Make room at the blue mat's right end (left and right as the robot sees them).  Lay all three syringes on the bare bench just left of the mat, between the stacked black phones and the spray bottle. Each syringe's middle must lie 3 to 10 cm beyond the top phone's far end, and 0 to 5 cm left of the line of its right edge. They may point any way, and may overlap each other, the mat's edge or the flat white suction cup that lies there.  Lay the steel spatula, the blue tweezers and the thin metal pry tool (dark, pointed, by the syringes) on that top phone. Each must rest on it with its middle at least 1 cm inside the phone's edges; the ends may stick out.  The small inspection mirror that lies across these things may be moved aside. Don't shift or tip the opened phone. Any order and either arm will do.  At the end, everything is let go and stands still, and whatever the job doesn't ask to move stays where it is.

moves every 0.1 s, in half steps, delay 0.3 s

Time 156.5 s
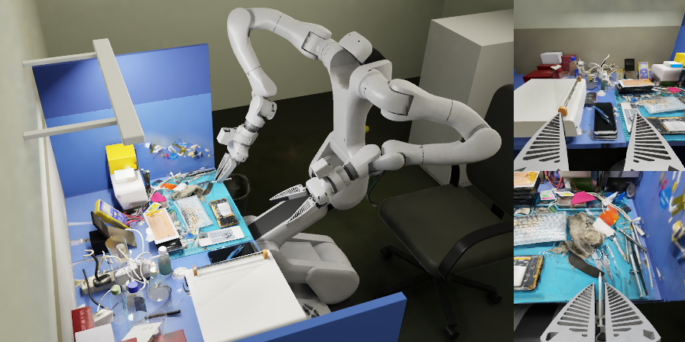C535 R461807679450585482466500594014e484672748 L517770581414539468466501594119e671710594

R496490500
R497496501
hold
hold
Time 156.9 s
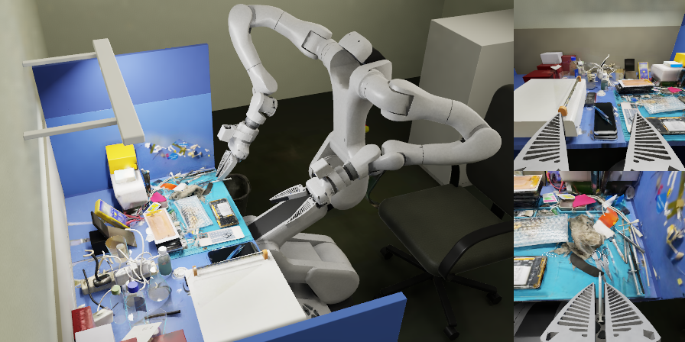C535 R462804679450585482466500594014e485670749 L517770581414539468466501594119e671710594

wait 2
R500502500
R500504500
R501506498
R499508497
R499508497
R500506496
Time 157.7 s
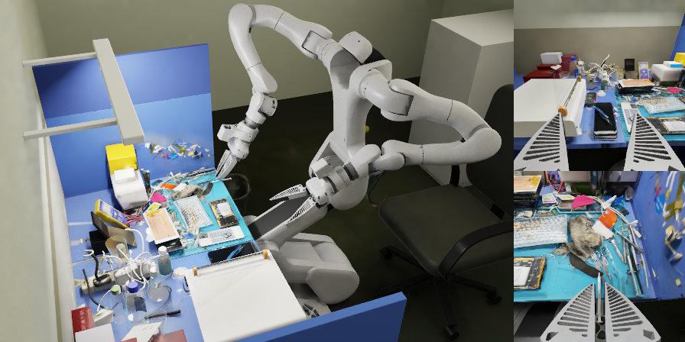C535 R461804679450585482466500594014e485670749 L517770581414539468466501594119e671710594

R500506494
R498506493e495502485
R499506491e494502483
R500506496
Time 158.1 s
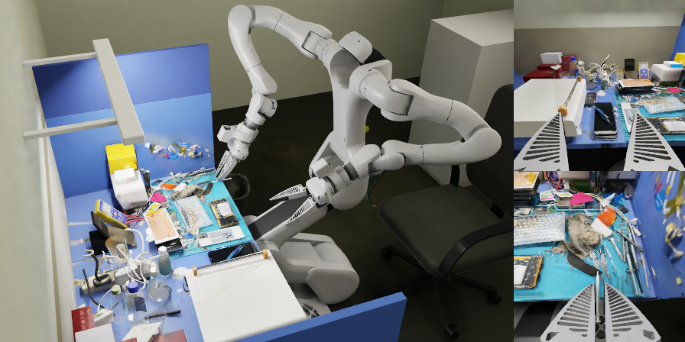C535 R461805680450585483466499594014e485671749 L517770581414539468466501594119e671710594

R501508498
R499508497
R501506498
R501504496
